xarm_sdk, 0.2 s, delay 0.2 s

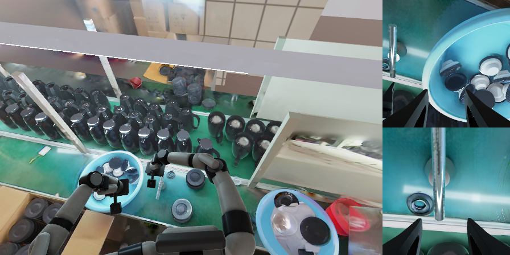R 402 176 146, 1 1 -100, 16 99 1, 44. L 272 318 273, 18 1 -98, -8 100 0, 35. Camera -65 -4 1173, 62 -3 -79, -6 -100 -1
right.set_servo_cartesian([401.8, 175.7, 145.6, 179.3, 0.6, 170.5])
right.set_gripper_position(413)
left.set_servo_cartesian([271.8, 317.7, 273.3, -179.9, 10.2, -175.3])
left.set_gripper_position(330)

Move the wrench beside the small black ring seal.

right.set_servo_cartesian([401.4, 171.5, 143.7, 180.0, 0.0, 169.7])
right.set_gripper_position(423)
left.set_servo_cartesian([271.7, 317.5, 273.4, -179.9, 10.2, -175.3])
left.set_gripper_position(343)
